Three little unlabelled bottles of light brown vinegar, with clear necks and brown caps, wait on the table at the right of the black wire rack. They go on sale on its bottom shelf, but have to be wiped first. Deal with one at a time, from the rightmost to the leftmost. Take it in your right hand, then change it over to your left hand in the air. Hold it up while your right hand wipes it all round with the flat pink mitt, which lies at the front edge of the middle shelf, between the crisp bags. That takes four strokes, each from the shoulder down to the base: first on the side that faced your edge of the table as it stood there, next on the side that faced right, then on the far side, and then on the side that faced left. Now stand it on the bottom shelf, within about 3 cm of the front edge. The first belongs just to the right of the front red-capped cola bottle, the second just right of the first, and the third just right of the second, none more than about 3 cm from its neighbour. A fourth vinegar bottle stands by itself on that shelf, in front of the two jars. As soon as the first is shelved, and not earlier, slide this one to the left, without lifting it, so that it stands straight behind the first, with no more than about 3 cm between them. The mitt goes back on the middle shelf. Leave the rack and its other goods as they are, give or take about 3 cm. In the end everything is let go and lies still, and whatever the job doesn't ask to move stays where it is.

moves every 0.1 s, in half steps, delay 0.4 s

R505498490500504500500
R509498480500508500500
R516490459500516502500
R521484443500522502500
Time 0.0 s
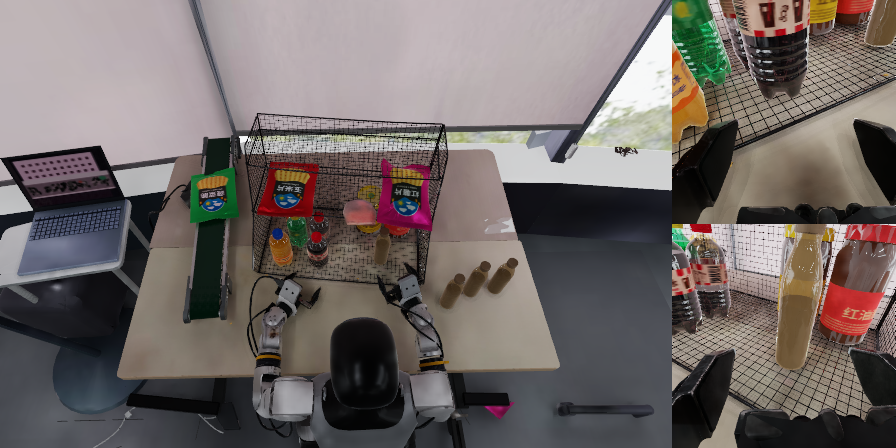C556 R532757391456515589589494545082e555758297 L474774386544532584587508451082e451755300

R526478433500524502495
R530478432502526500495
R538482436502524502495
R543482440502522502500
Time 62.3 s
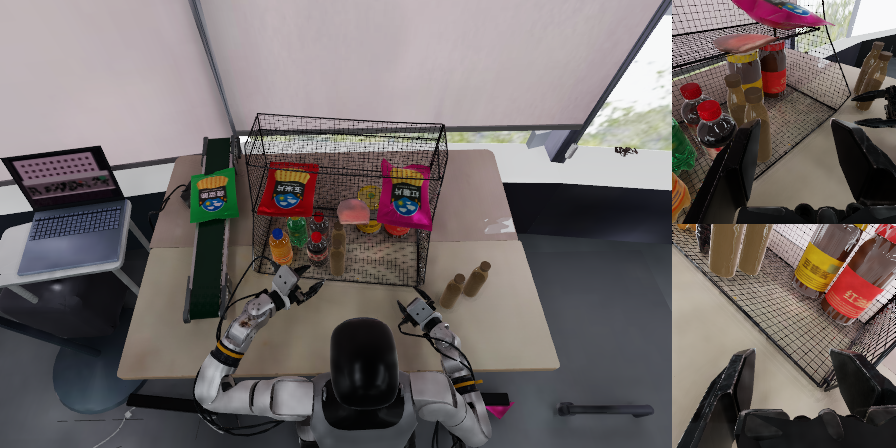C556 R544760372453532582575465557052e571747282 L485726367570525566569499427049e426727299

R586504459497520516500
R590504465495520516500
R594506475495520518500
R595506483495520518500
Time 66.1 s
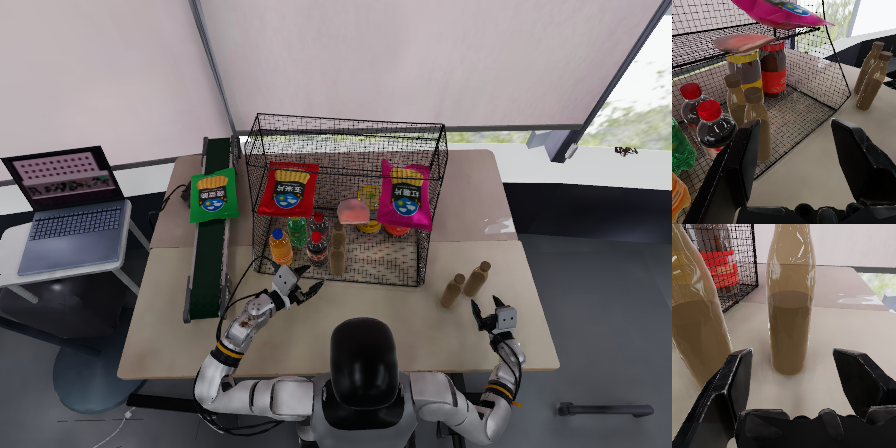C556 R596761370477520595597503523057e575744285 L485726367570525566569499427049e426727299

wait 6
R497502510
R495504520
R492510542
R489520555
R486524561
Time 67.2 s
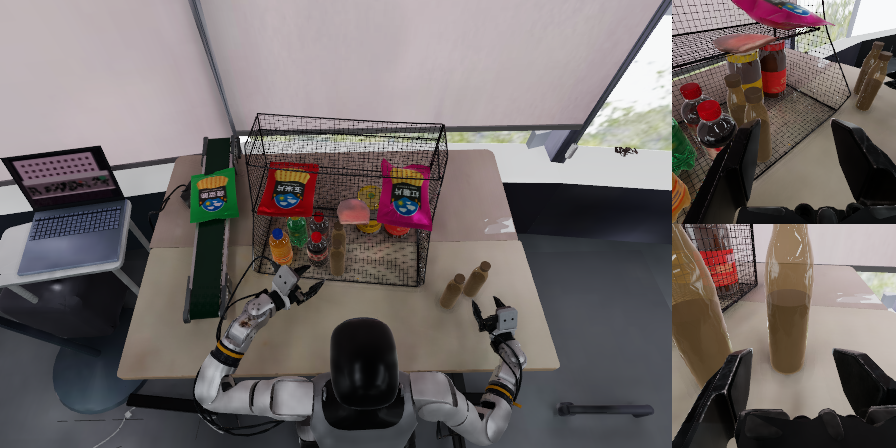C556 R596760370477520595597503523057e575744286 L485726367570525566569499427049e426727299

R487526557
R490522543
R492520532
R493514516
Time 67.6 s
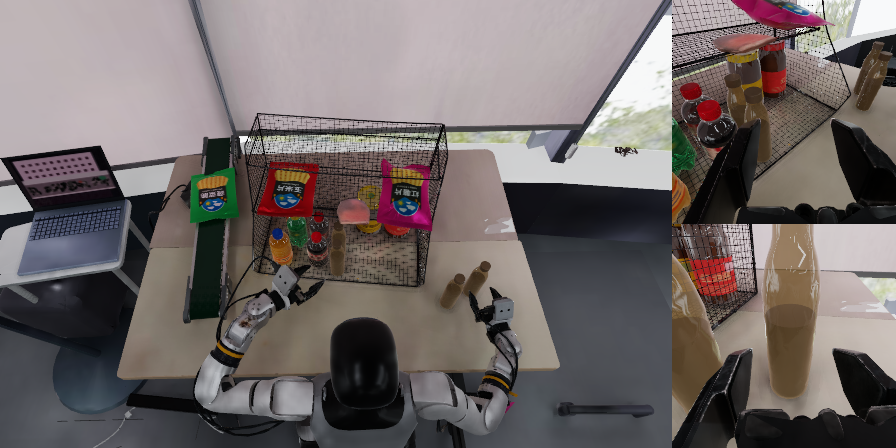C556 R595760379476517596597504523057e575745292 L485726367570525566569499427049e426727299

R496508508
R496504504500498498460
R496504504500498498460
R496502504500500498460
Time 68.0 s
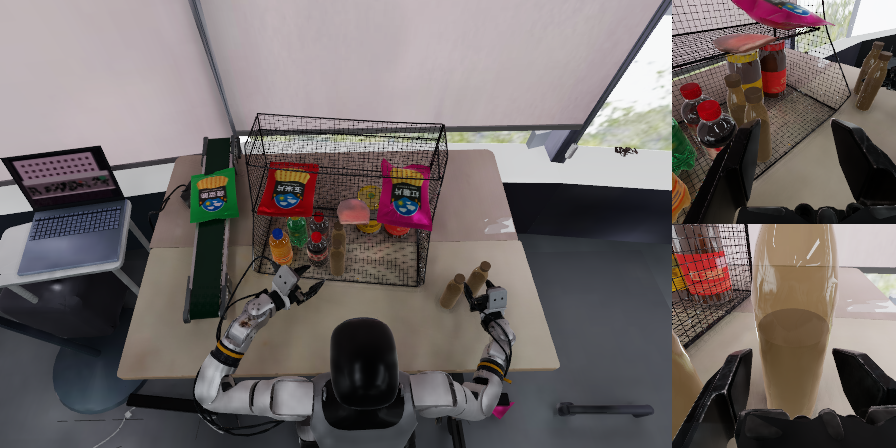C556 R594763385477519595597504523057e575746298 L485726367570525566569499427049e426727299

R494502504500498498460
R494502504500498498460
R494502504500498498460
R494492504
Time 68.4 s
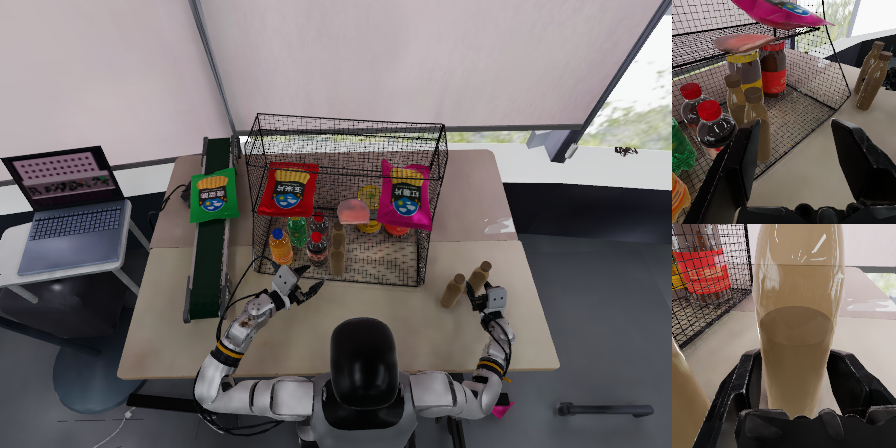C556 R594763385477519595597504523043e575746298 L485726367570525566569499427049e426727299

R494482504
R487472481498488498490
R484460461502478498490
R481454445506470498490
R477450443510466501490
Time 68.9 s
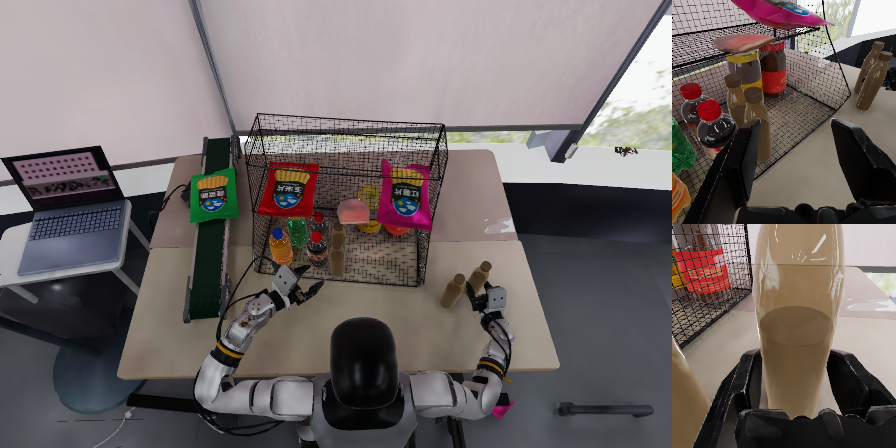C556 R593763385477520595597504523043e575745297 L485726367570525566569499427049e426727299

R473454440512464501490
R471456438514462499490
R461460442512462499490
R453460447512462499490
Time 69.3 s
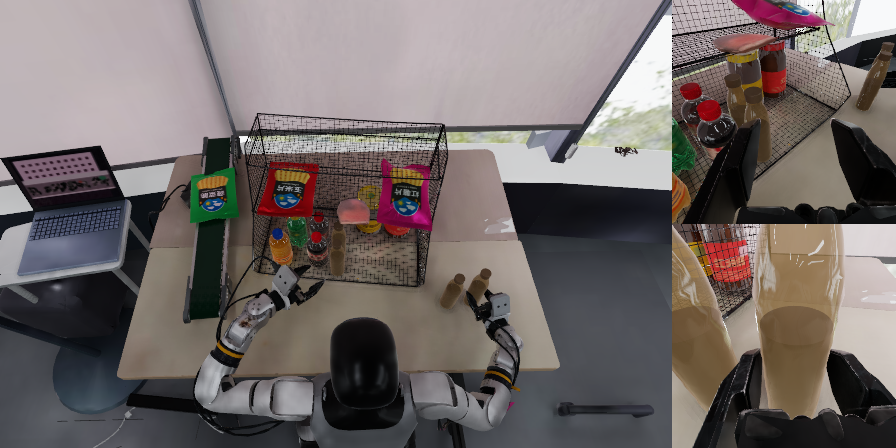C556 R590761373461524589592506539043e578743289 L485726367570525566569499427049e426727299

R438460460510462499490
R431462472510464499490
R425466482510468499490 L502498498500504500500
R423470488508472500490 L504496496500506500500
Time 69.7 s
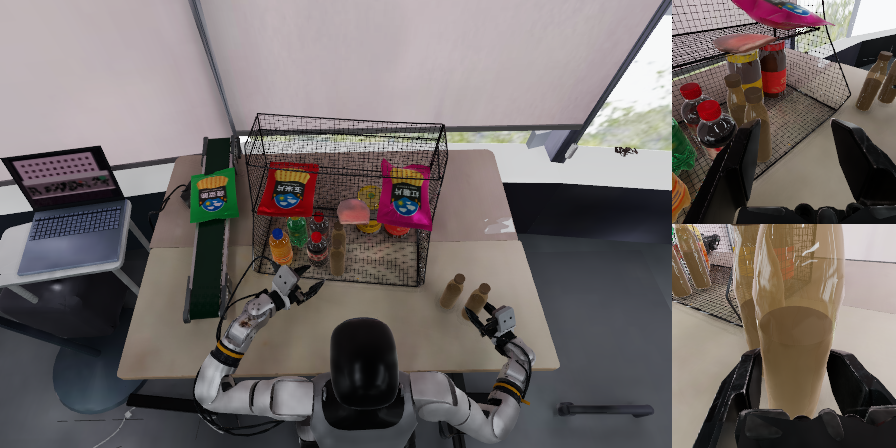C556 R584758363444523580582507556043e579740284 L485726367570525566569499427049e426727299

R418474493506474502490 L508494496500510500500
R418476499504476502490 L510492495500512500500
R418478503504478502490 L514490493498518500500
R418480503504478502490 L517490491498522502500
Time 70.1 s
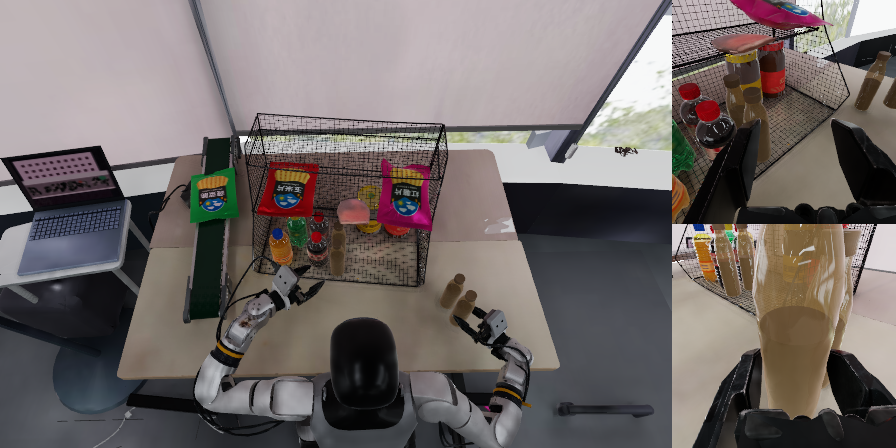C556 R571753359429521567570504572043e579739281 L485726367572525565567499426049e426727299

R420480505504478502490 L519490491498524502500
R419478507504478500490 L521492489498524502500
R417480507504478500490 L521492489498524502500
R417480507504476500490 L519492489498524500500
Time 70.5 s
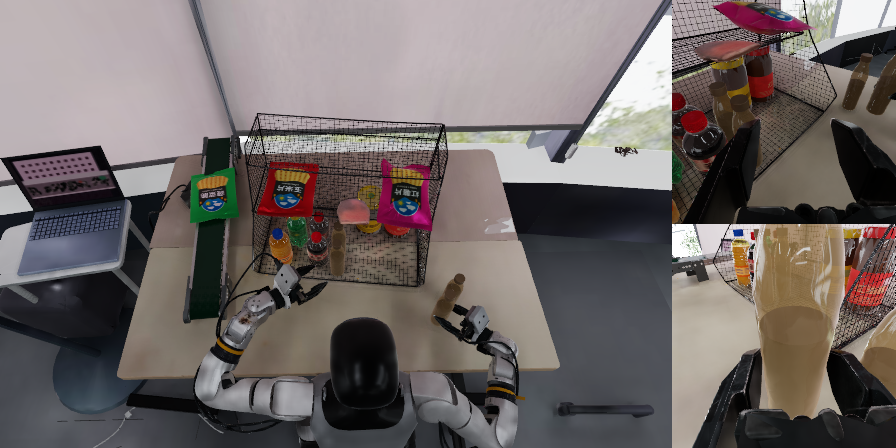C556 R556750358420521557559505581043e579739281 L488724365578524557559499419049e426726301

R417480507504474500490 L519490489498524500500
R420484505502474500490 L521490489498524500500
R418484503502472500490 L521488489498526500500
R418484501502470500490 L521490489498526500500
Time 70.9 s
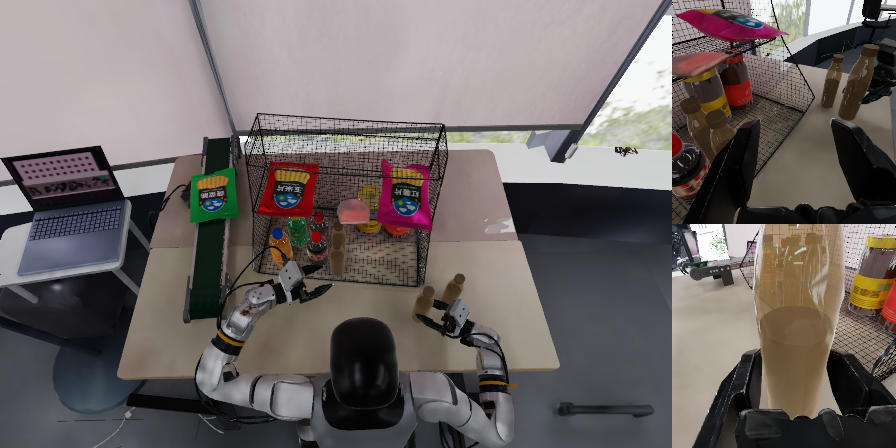C556 R542747359413520546547505588043e579739285 L492721362586525544546500411049e427724306

R418482501504468500490 L521490491498524500500
R420486501502466502490 L521490489498524502500
R422486502502462502490 L519490491498524502500
R430488500502464502490 L517492491498520500500
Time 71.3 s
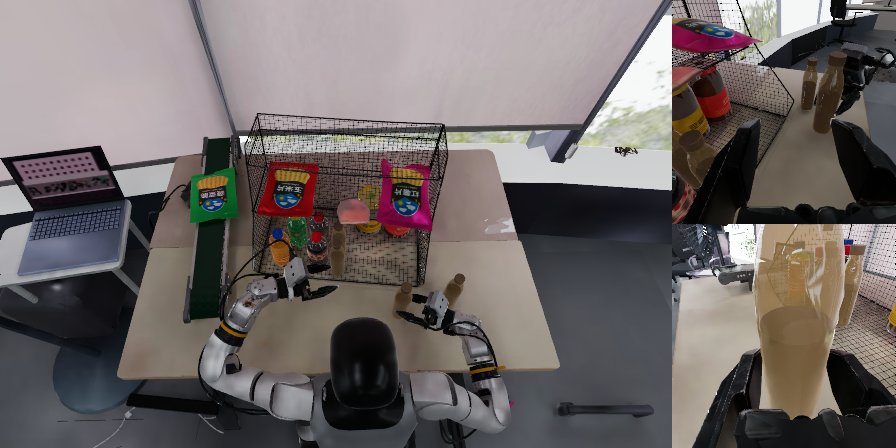C556 R528745360407520530532505595043e579740293 L496719359592524530531500405049e429723311

R448494499500472500490 L510496495498514500500
R458494500500478500490 L508496496500510500500
R462492502502480500490 L506494498500508500500
R464488502504482502490 L506494498500508500500
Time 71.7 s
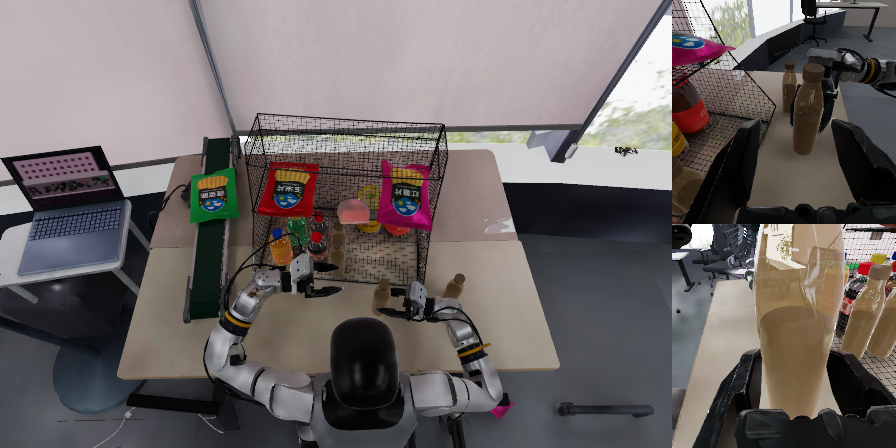C556 R513742359402519508509504600043e577741306 L500717357596525515516500401049e431722316

R468490502504484502490 L504494498
R474490503504486502490 L504494500
R478490505504490502490 L504496500500504500500
R480490505504492502490 L504494500
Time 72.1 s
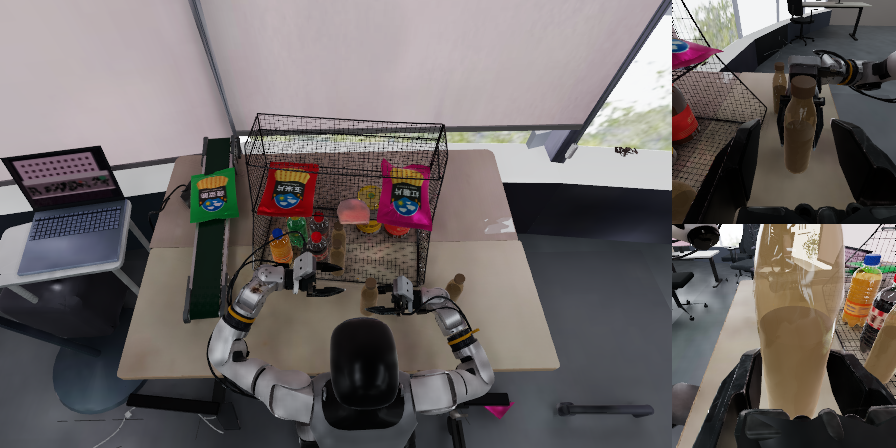C556 R507741359402520497499505600043e575741312 L501717356596525510511499401049e432722318

R480488503506490502490 L504494500500506500500
R478484503506488502490 L504492498
R480486503506490502490 L504494498502504500500
R486488503506494502490 L502496500
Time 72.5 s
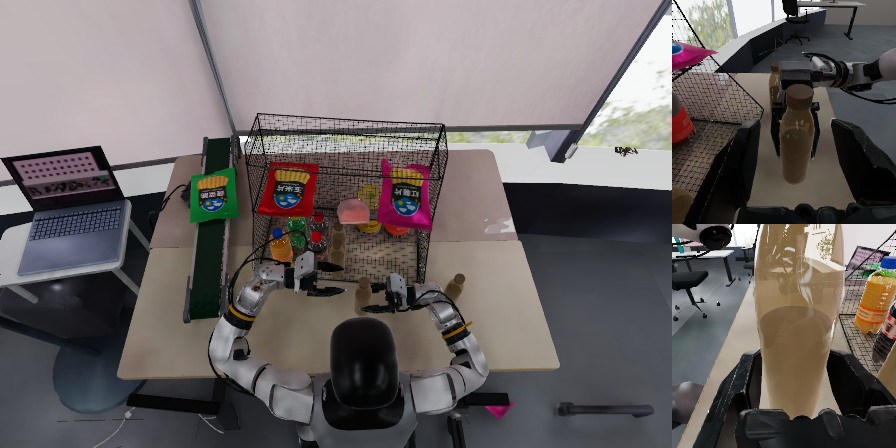C556 R504742359402520492493507600043e573741316 L501716356596525508509499400049e432721319

R490490503506498502490 L502496500
R492488504506498502490 L502494500
R492486504506498502490 L502494500
R492486504506498502490 L502494502
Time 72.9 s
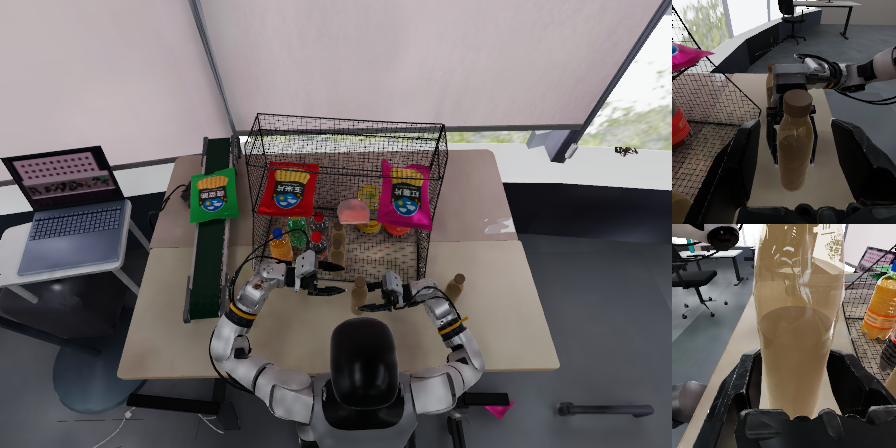C556 R501741358403520487488507599043e571741318 L501716355596526506507499400049e433721319

R492486504506498504490 L502494500
R492486504508498504490 L502494500
R492486504508498504490 L500494502
R492486504508498504490 L500494500
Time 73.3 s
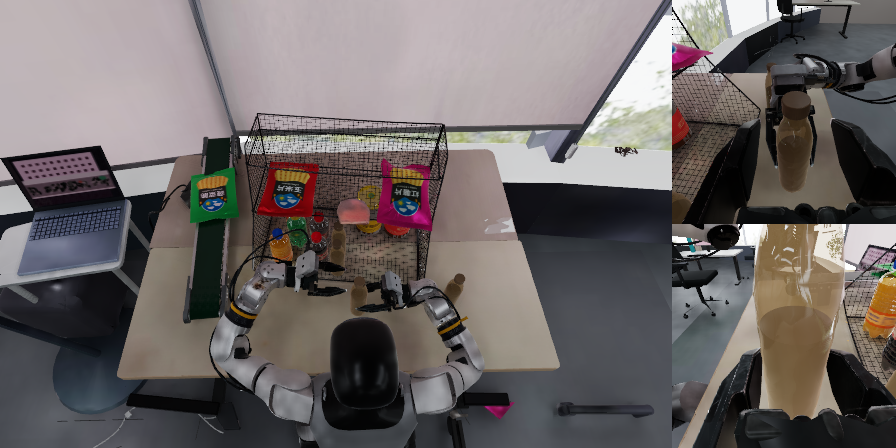C556 R501742358403520487488507599043e571741318 L502716355596526506506499400049e433721319

R492486504508498502490 L500494502
R492486504506498502490 L500494502
R494486504506498502490 L500494502
R494486504508498502490 L502494500
R494484504508498504490 L502494500
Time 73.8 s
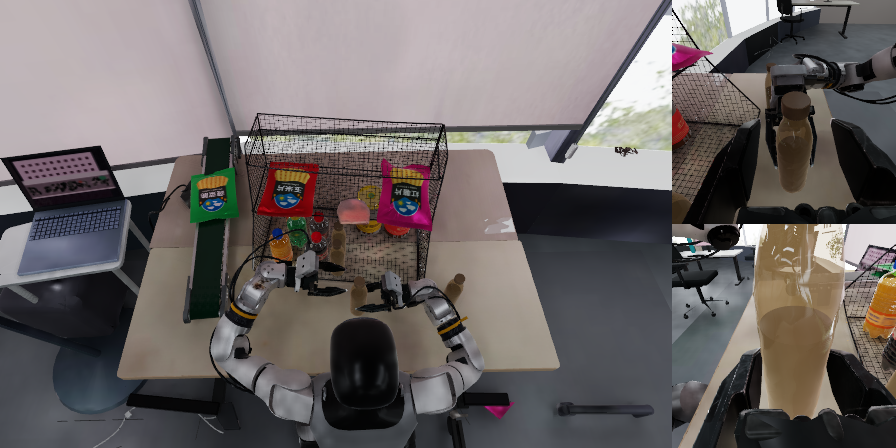C556 R501742358403520487488507599043e571741318 L502716355596526506506499400049e433721320

R494484504508498504490 L502494500
R494490502506498502490 L506500498
R496494500504500500490 L510506499
R496492500 L528512498
R496490500 L540518498
R494486502506498502490 L550516499
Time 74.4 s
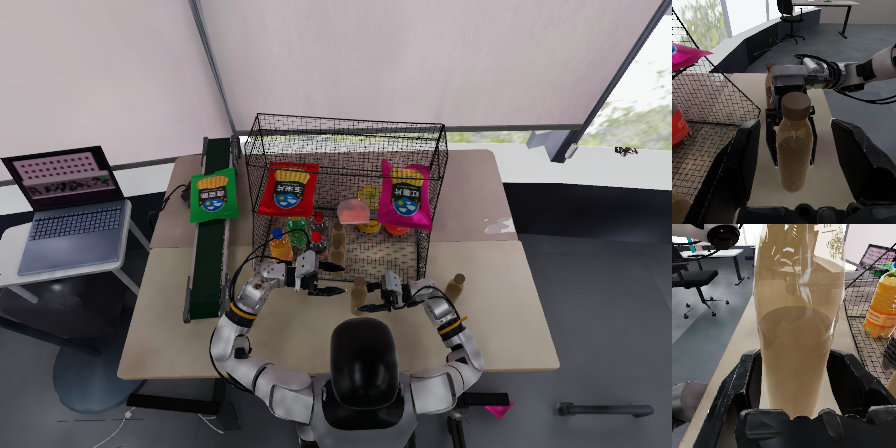C556 R501742358403520487488507599043e571741318 L502716355596526506507499400049e433722320

R494486502506498504490 L550512501
R494486502506498504490 L538508500
R494486504506498504490 L526506499
R492486504506498504490 L514502501
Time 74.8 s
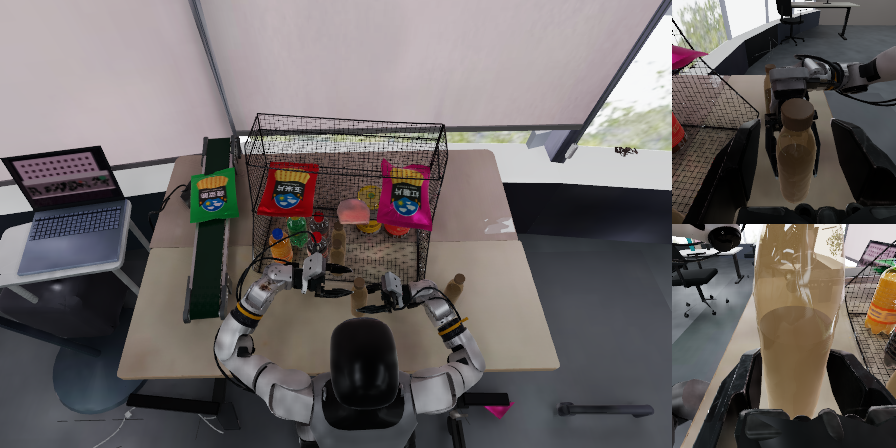C556 R502742358403521487488508599043e571741318 L508719355597525506506499400049e435724322

R492486504506498504490 L508500498
R492486504506498504490 L502498500500500500460
R494486504506498504490 L502498500500502500460
R494484504506498504490 L502498500500502500465
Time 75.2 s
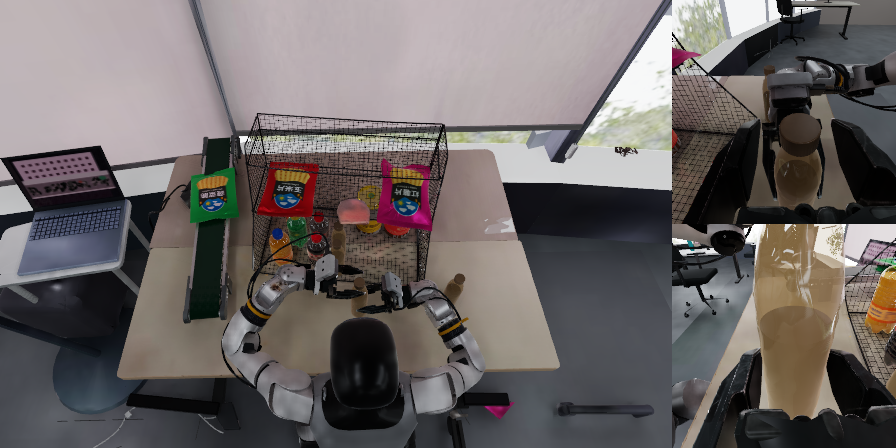C556 R502743358403521487489509599043e572741318 L513720355597525506506499400049e437725324

R494486502506498504490 L502498500500500500475
R494486502506498504490 L502498500500500500475
R494486502506498504490 L502498500502500500475
R494486502506498504518
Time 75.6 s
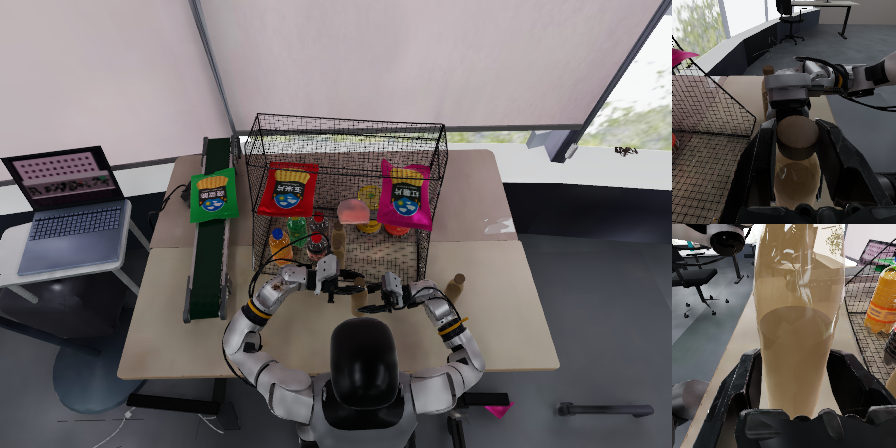C556 R502743358403521487489509599043e571741318 L513720355597525505506499400026e438725324

R494486502506498504518
R494486502506498504515
L502488498
L502488498
L502490498
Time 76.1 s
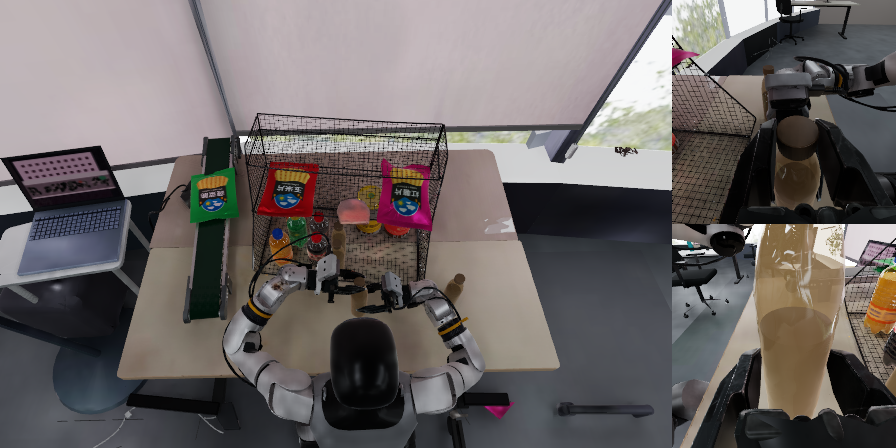C556 R501741358403520487488506599057e571741318 L513721355596527506507498400026e438725324

L502490498
R510500501 L490490497
R520502501 L480490497
R525496513512508501500 L456492495
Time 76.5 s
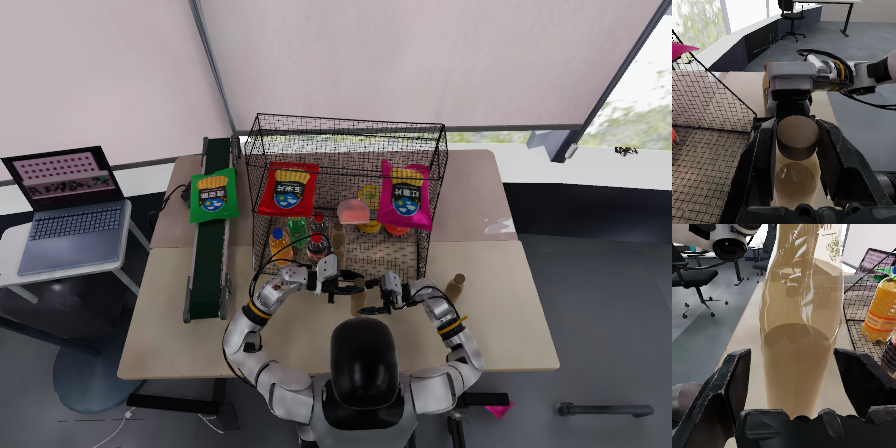C556 R501740358403519487488505599059e571741318 L513721355596527506507498400026e437725324

R525492525524516501500 L438492494
R516486533536520500500 L426490502500486496490
R508486537540522498500 L423486508502472496490
R502484534542524498500 L433482510504462496490
R498486534542524496500 L443480511506460496490
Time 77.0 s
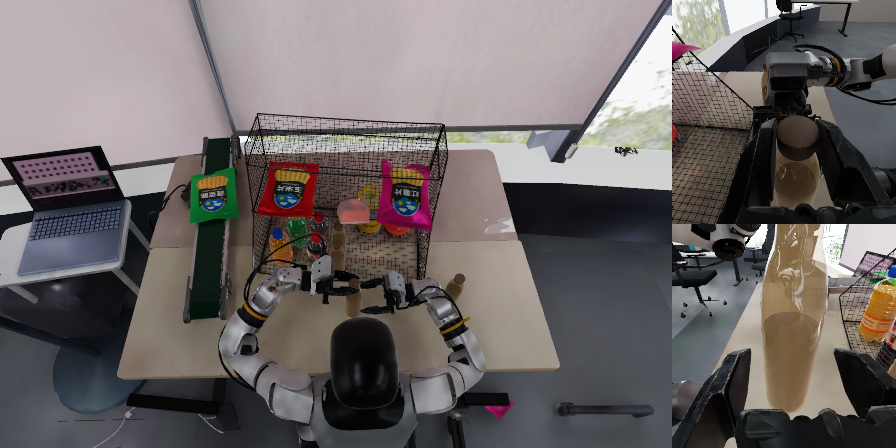C556 R504739360402518490490500600059e572741317 L507721354596527505506498400026e434724320

R498486534542524494495 L451476513506458496490
R500486534541524492495 L451478515506456498490
R502488534541524490495 L453476515506456498490
R502488534539524490500 L453480515504456498490
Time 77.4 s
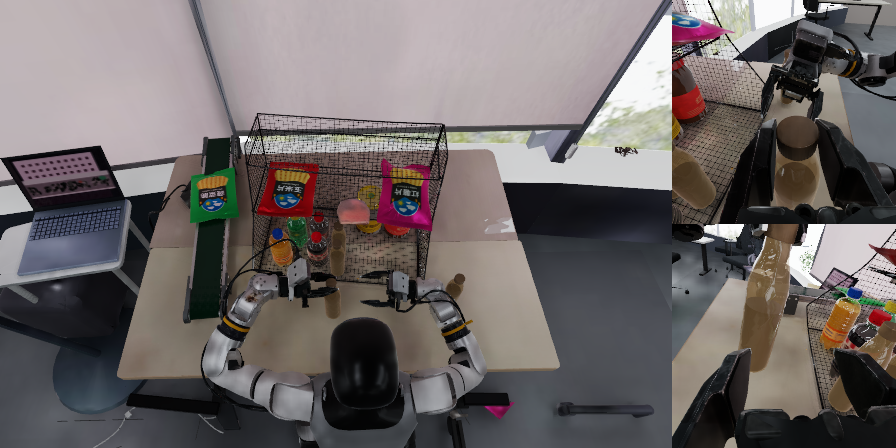C556 R505735366402518508503476597059e572742316 L494722357593527525527497404026e428723309

R504490532539524488500 L453480515504456498490
R504490532539524486500 L451482517504454500490
R506490532539524484500 L453482517506454500490
R508490533539524482500 L453484517504456500490
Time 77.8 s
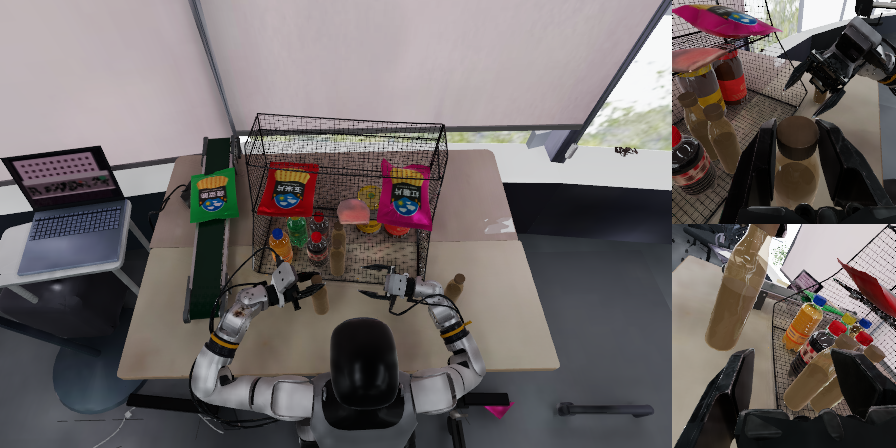C556 R505731372405518525514454587053e572742316 L486720360583527550552498415026e425722300

R506490532537524480495 L461488512502466500490
R506490532537524478495 L469490508502474500490
R506490532535524478495 L482494505502486500490
R508490533535524476500 L490498503500492500490
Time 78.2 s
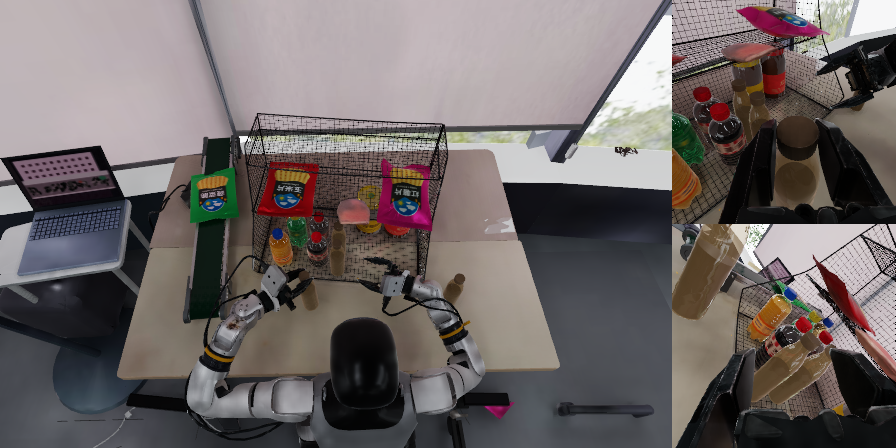C556 R506728378411517542522434572053e571742316 L478719364566526570573499432026e424722294

R508490533534524474500 L494498504
R510490535532526474500 L496500502
R510490535532526472500 L496500502
R510490535532526472500 L496498502
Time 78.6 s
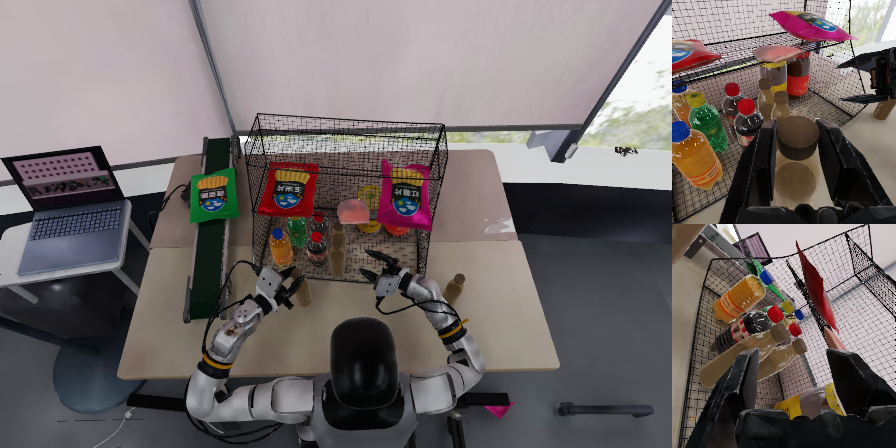C556 R507725383419516557522418554047e571741318 L475718365558526577580499440026e424723292

R508488535530526470495 L496498504
R508488535528528470495 L496500504
R508490539526530469500 L496500504
R506492542524532469500 L496500502
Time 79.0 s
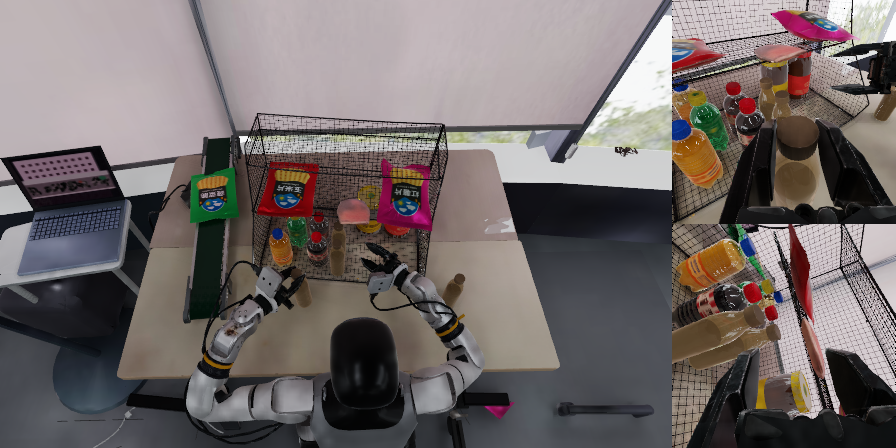C556 R508722388430515570515407535046e571740321 L475718365558526577580499440026e424723293

R501496544517530475500 L496500502
R504506542509528482500 L496500504
R504510538505524488500 L496500504
R504508530504520492500 L494500504
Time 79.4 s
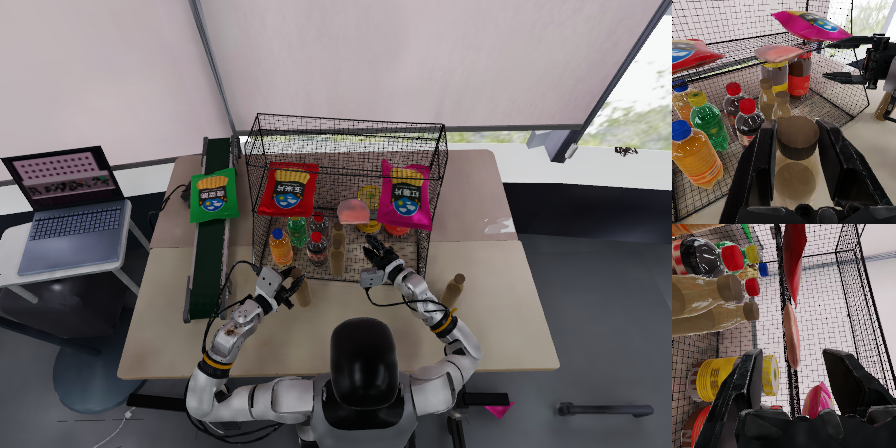C556 R508719394444514582502402518042e568738325 L475718365558526577580499440026e424723293

R505504526504516492500 L494500502
R505502518504512494500 L496500502
R503500516504510496500 L496500504
R501502516502512496500 L494500504
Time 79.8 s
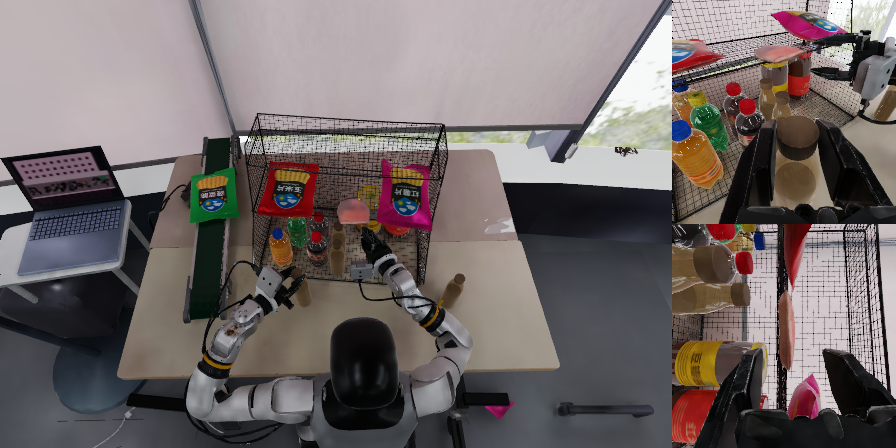C556 R507720400455514588498401515042e564737329 L475718365558526577580499440026e424723293

R501500518504512496500 L496500504
R501500516504512496500 L496500502
R505498512504508496500 L496500504
R506496506504506498500 L496500502
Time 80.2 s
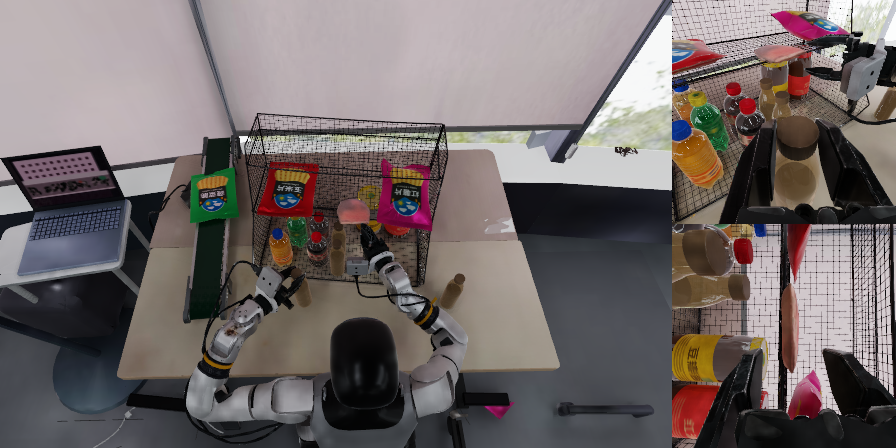C556 R506721402460515590497401515042e561737331 L475718365558526577580499440026e424723293

R506494504 L496500504
R504494504 L496500504
R504494502 L496500504
R504494502 L496502502
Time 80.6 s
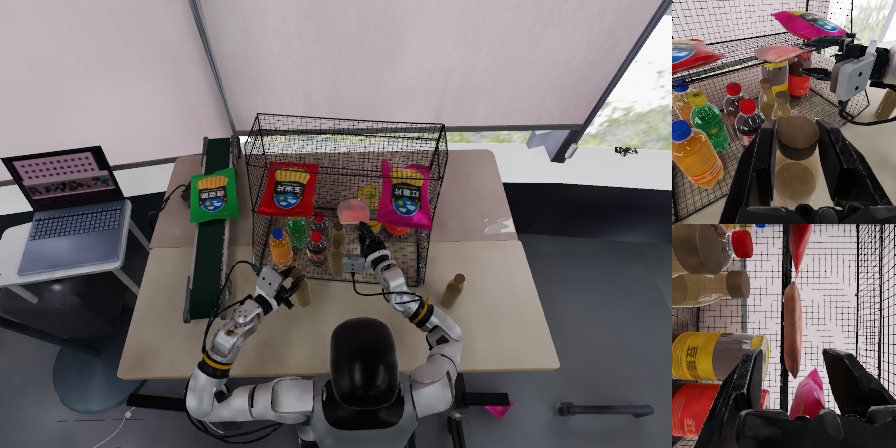C556 R506721404463515592497401515042e559737332 L475718365558526577580499440026e424723293

R504494502504502496500 L496502502
R504494502 L496500502
R504494502 L494500504
R504494502 L494500504
R504494502 L494500504
R504494502 L496500502
L496500504
L496500502
L496500502
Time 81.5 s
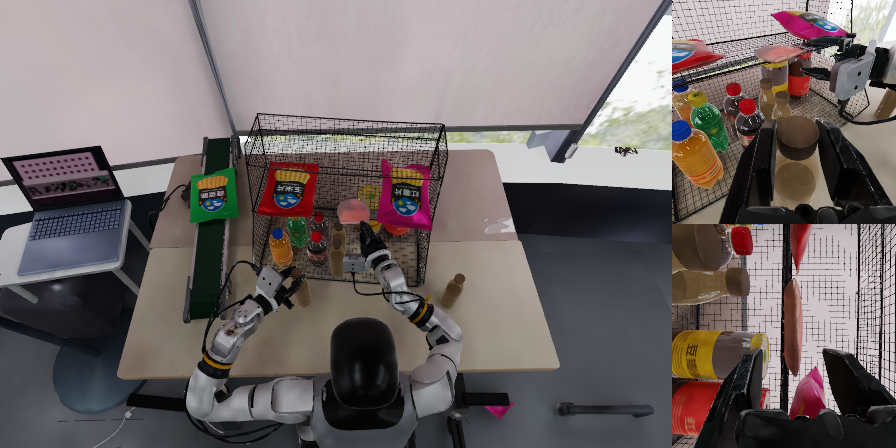C556 R507721404464515592497401515042e559737332 L475718365558526577580499440026e424723293

L496500502
R496502506500506500500 L496500502
R491502510500510500500 L496500502
R491506516500512500500 L496500502
R495506518500510500500 L496500502
R495506518500508500500
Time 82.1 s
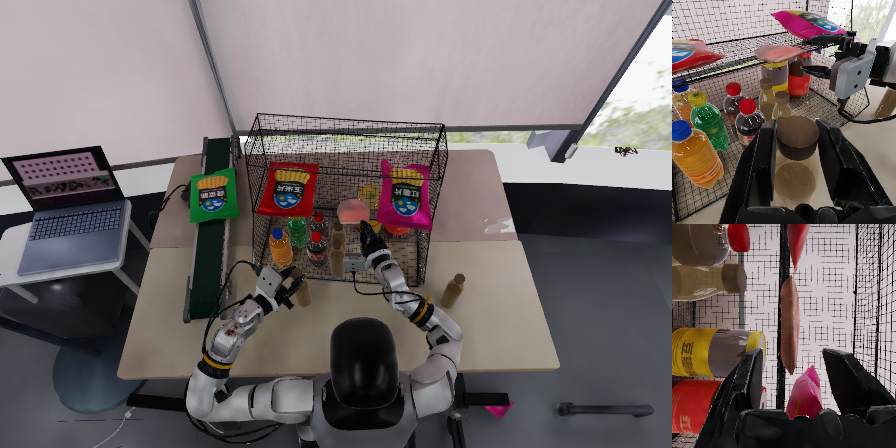C556 R507721405465514593496401514042e558737333 L475718365558526577580499440026e424723293

R495504516500508500500
R493502514500506500500
R495502512
R495502512
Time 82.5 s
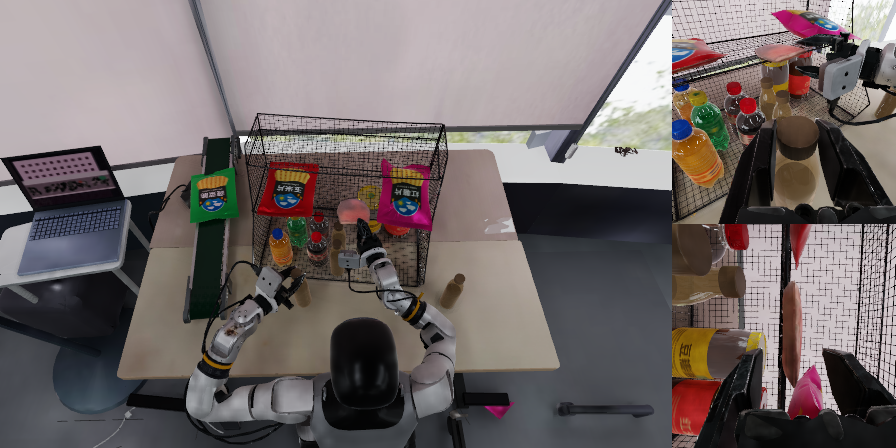C556 R505721408470515594497401514042e555737335 L474718365558526577580499440026e424723292

R496500508
R494500504
R496500500
R496500500
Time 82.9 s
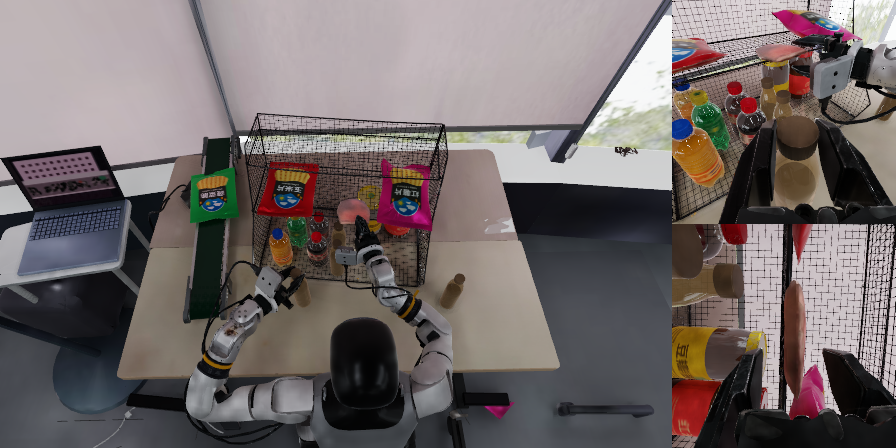C556 R505722410474515595497401515042e553736336 L474718365558526577580499441026e424723292

R494498498500498502460
R496500498500498502460
R496500498500498502473
R494500498500498502490
